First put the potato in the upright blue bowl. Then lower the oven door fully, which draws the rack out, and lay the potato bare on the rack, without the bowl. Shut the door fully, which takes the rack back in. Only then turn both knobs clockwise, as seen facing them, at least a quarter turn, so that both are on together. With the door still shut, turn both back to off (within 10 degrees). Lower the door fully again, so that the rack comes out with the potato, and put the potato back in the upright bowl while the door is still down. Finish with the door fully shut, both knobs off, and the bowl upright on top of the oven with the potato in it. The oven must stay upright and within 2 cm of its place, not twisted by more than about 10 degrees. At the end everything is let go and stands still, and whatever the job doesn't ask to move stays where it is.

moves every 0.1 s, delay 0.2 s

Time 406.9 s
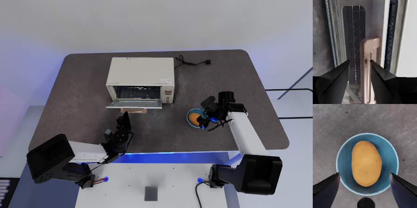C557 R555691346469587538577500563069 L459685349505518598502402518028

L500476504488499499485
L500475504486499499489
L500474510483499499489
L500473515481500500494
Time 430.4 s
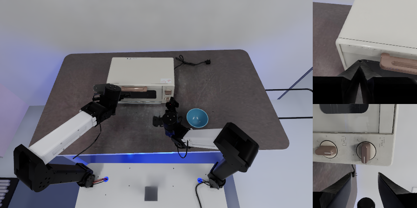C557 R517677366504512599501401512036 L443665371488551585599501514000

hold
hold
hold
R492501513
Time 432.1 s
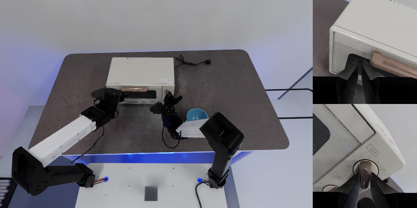C557 R513679378504511599581441503016 L447667370497546589592467520006

R500498501503507563490 L510500498507495478508
R500497501503508563490 L509500498506495478505
R501497501502505542521 L509500498506495477507
R502497501501503520521 L509500498507495477505
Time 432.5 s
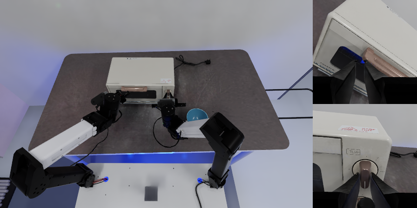C557 R512680378503512599599512495016 L450667369502539592579442523013

R501499488500502505517 L509500498507495478507
R499502475499501499500 L508499498507494478505
R500515479495499492500 L507500498506494478506
R502526490491498487500 L506501498506494478505
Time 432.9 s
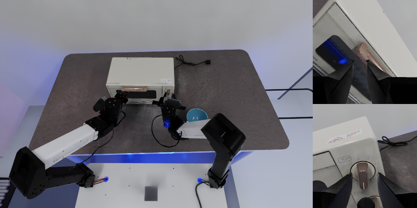C557 R512679374504512599596529493035 L454668368507531595558422521020

R502535497488498483500 L506501498506494478507
R500536499488497482500 L506500498506494480505
R500525500492498487500 L504499498505495486500
R500518504494498491500 L503499498504496488505
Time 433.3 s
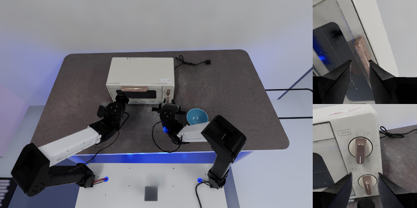C557 R513689371504523597599512493035 L457669367508523597534408519026

R500516507495498493500 L502501498504496489505
R501517507495498492500 L502502498503496489500
R500514505496499493500 L501501499503497491500
R500509506498499496500 L501501499502497492505
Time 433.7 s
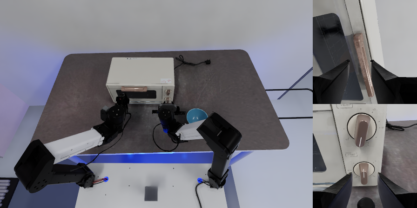C557 R513694373504528596600504495035 L458668367507518598521404516029

R500506507 L502502498502498493500
R501504508 L502502498502498493500
R500503508 L501502498502497493500
R500503508 L501502498502497493500
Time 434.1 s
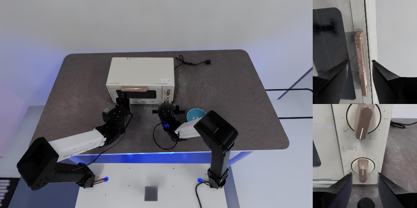C557 R513697375504530595600500496035 L459668367506514599509401513033

R499503506 L501502498502498494500
R499502503499500499465 L500502499501499497500
R500502501499500499465 L499502499
R500502500499500499478 L499502499
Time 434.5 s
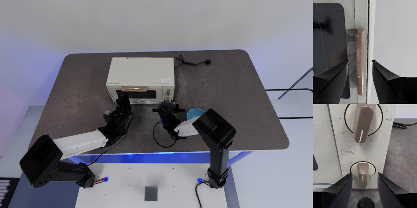C557 R513697378504530595600500496022 L460668367505511599500401511033

R502502500499501499485 L499502499
R502503500499501499485 L499502499
R502503500499501499485 L499502499
R502502500500507519490
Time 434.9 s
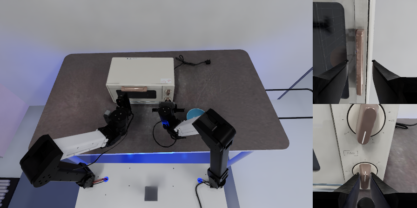C557 R513697378503530595600500496015 L460668366505511599500401511033

R502502500501513540490
R502502500502517554490
R502502500502519558490
R502502501502519560490
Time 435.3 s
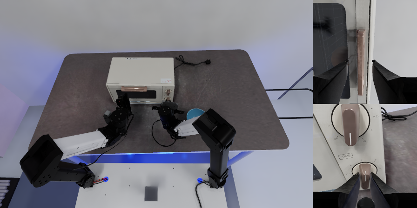C557 R512697378504530595592536485015 L460669366505511599500401511033

R502502500502519560490
R502502501502519560490
R502502501502519560490
R502501500502519560490
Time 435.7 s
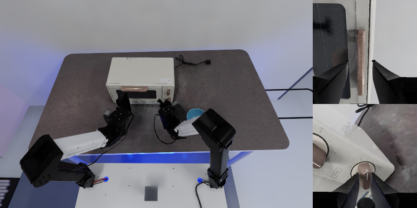C557 R512697378503531595541586470017 L460669366505511599501401511033

R501501500502519560490
R501501500501512539490
R501501500500506518490
R501501500500502505490
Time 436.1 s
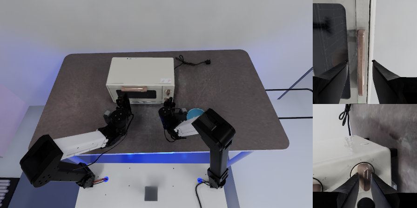C557 R513697378503532595473592470017 L460669366505511599501401511033

hold
hold
hold
R501501500499495482490
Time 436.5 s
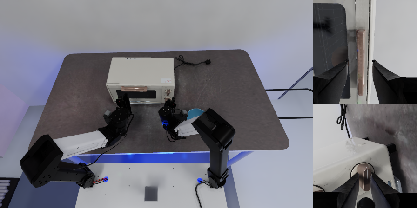C557 R513697378503532595469590471017 L460669366505511599501401511033

R501501500499489465490
R501501500498486452490
R501501500498484448490
R501501500497484447490
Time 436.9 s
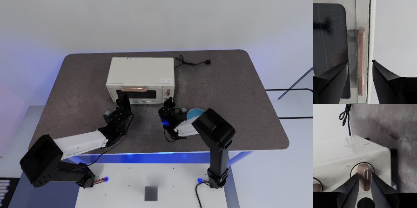C557 R513697378503531595501595469017 L460669366505511599501401511033

R501501500497484447490
R501502501497484448490
R501502501497484448490
R502502501497484447490
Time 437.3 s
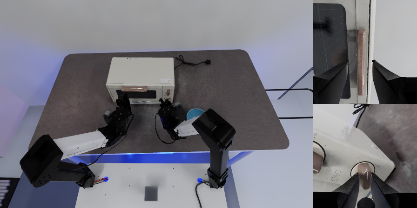C557 R512697377504531595561575473016 L460669366505511599501401511033

R502502501497484447490
R502502501498484447490
R502502501498484448490
R502501502498490466521
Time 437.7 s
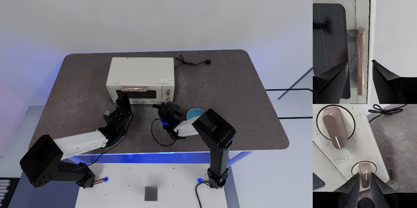C557 R512697377504530595596524488015 L460669366505511599501401511033

R502501502499495484521
R501501501500498495518
R497499499
R496498499
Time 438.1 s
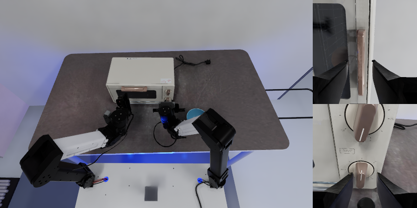C557 R514698378506531595600494496035 L460669366505511599501401511033

R496498500
R496498500
R497493488501500502500
R498488476
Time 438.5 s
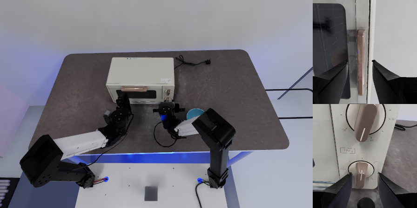C557 R514698378505530595600494497035 L460669366505511599501401511033

R499477479505502508500
R502471489509504514500
R503467497511505517500
R502464499511506518500
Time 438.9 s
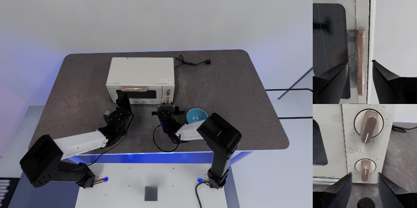C557 R512692371503526597600502497035 L460669366505511599501401511033

R501468505510505517500
R502473510509504515500
R501484511506502509500
R501493510503501504500
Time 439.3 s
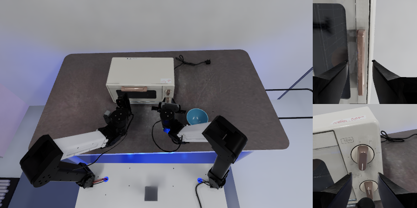C557 R512680373504514599597522493035 L460669366505511599501401511033

R500499509
R500499509
R500500508
R500500507
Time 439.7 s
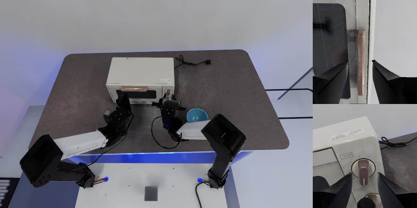C557 R513679376505512599596526493035 L460669366505511599501401511033

R500500505500500501465
R500499502500500501465
R500500501500500501477
R502500501500501500485
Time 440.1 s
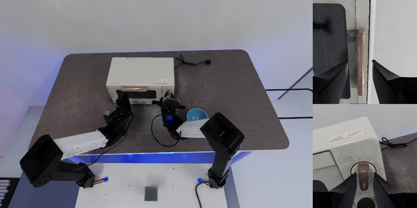C557 R513679378504511599596526493019 L460669366505511599501401511033

R501500500500501500485
R502500501500501500485
R502500501499499478490
R501500500498496457490
R501500500498495442490
R501500501498494438490
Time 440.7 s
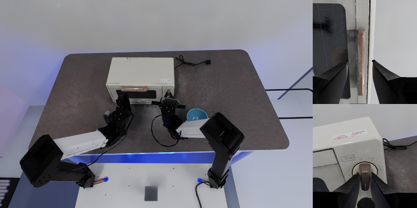C557 R512679378504511599600505495016 L460669366505511599501401511033

R501500501497494437490
R501500501497494438490
R501500501497494437490
R501500500497493437490
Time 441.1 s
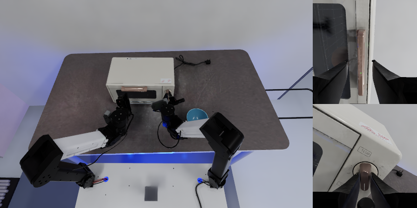C557 R513679378504511599577436504016 L460669366505511599501401511033

R501500500497493438490
R501501501498493438490
R501501501499496459490
R501500500499498481490
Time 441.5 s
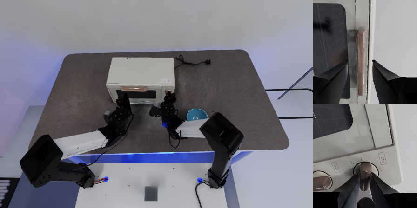C557 R513679378503510599511401510016 L460669366505511599501401511033

R501501500499500494490
R501501500499500495490
R501501500499500495490
R501501500499500496521 L500501508
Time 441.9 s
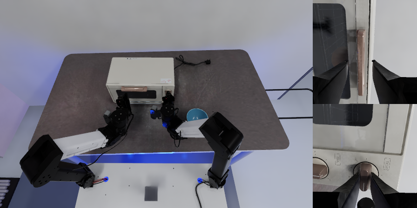C557 R513678378503510599499401510016 L460669366505511599501401511033

R501501500499500496521 L500502517
R500498485499500500517 L500501523
R497493470500500505500 L501499525
R497494474501500506500 L502499517
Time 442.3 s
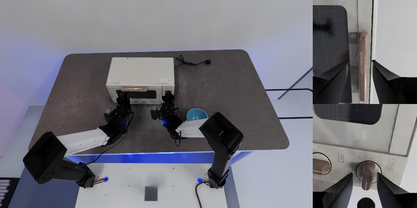C557 R514679377504512599491401512034 L459670370504512599501401512033

R497491477497504512505 L502499515
R498487474494507518505 L501499516
R496483471492508523507 L501499512501500500467
R498488473491508524505 L502499505501500500467
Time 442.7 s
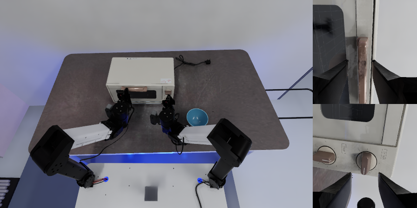C557 R513675366506515599501401515039 L459671378504512599501401512033

R498491476491508524507 L501502488501500500480
R499492478491509524505 L500508473501501500487
R498494482491509523506 L499515464501500500487
R499495484492509522500 L499519464501500501487
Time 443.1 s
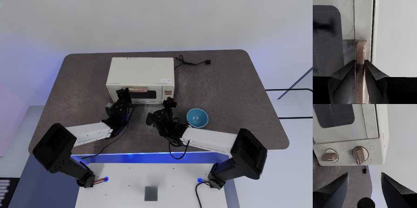C557 R512670358509526596524406524046 L459671376504510599500401510014

R499498489494506517500 L499516474
R498498490494506517505 L499521475
R496497490493506519505 L500527472
R496498491495505517500 L498525477499499501490
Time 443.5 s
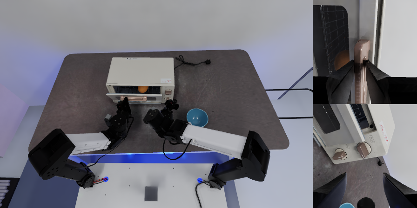C557 R512668353512538592546416529052 L459675364504507600500400507017

R496500491494506518505 L499526480
R495498491492507521505 L499530479
R494497491491508524507 L500526484497501502514
R494500491490508524505 L500517493497501502511
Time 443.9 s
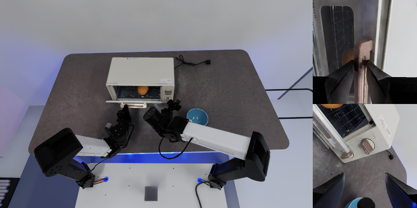C557 R511667350511546588560426531057 L459680357503504600499400504018

R494502493490509524506 L499511492494501503509
R495502495491509524500 L499507486491501502500
R496504497491509524507 L499502485489500502500
R495504499491509524505 L498499488488499501500
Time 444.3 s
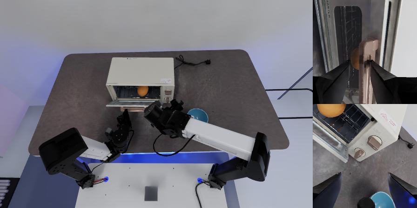C557 R509667348505559580581451532065 L459685352505509599500400509027

R494504502491509524507 L498493495487499501491
R494506504490509524505 L498489500486500501491
R494507506490509524507 L499484503485500502485
R492506507491509524500 L499483504484501502490
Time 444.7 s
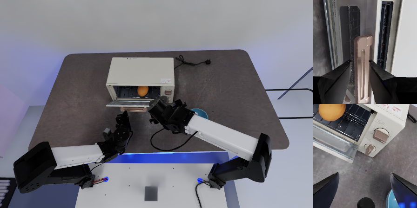C557 R509670348497569572593476527073 L459680350504523597500403523021

R493502504495506517500 L499481509481501502490
R494500501498503510500 L499481514478500502494
R496499500500501505500 L500487523478500501492
R497498501500501504500 L499495529478500501500
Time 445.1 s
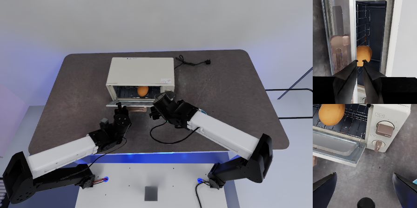C557 R508671350489573567598495521077 L459670354503542591501409542004

R497498501500501503500 L500499526482501501500
R497498500500501503500 L501505526482501500500
R497498500 L502511530481501501500
R498498500 L500510520486501501500
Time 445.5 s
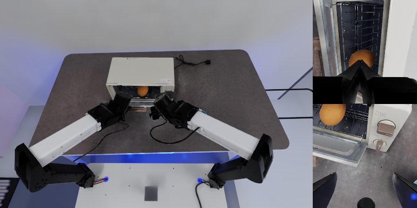C557 R508671350488573567598497521077 L459668365503562578502422562000

L500520500490501500500
L500530489492501500500
L500526491494500500500
L501519485
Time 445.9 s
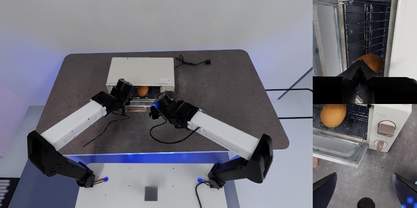C557 R507671350488573567598498520077 L459674369502573569504431572000

L501517477
L500513480
L499517482
L498522480
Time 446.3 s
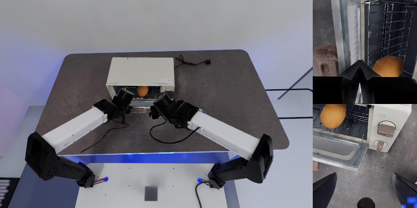C557 R507671350488573567598498520077 L459683361503576565505434575000

L499519484
L499521486
L499525487
L499520490
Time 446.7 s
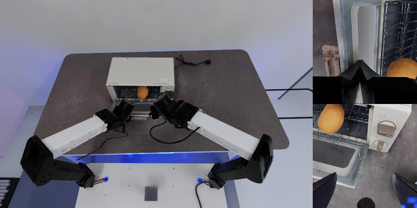C557 R507671350487573567598498520077 L459691354503576565505435575000

L499519492
L500521494
L499505494
L500484497
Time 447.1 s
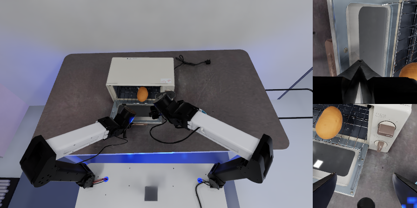C557 R507671350487573567598498520077 L458700349503576565505435576000

L500479500
L498484499
L497486498
L498484498
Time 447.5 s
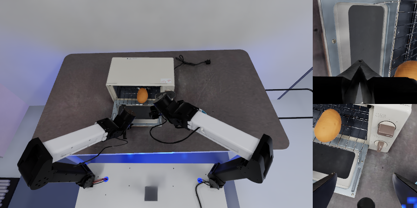C557 R507671350487573567598498520077 L459695349503575566504434575000

L498487498
L498490499
L499490499
L499490499
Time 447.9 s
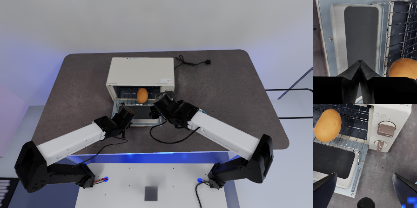C557 R507671350487573567598498520077 L459690348503575566504434575000

L498491499
L498491500
L498493500
L499496501
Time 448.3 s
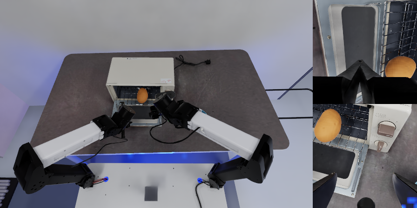C557 R507671350487573567598498520077 L459687347503575566504434575000

L499498501
L499498501
L499498501
L499498501
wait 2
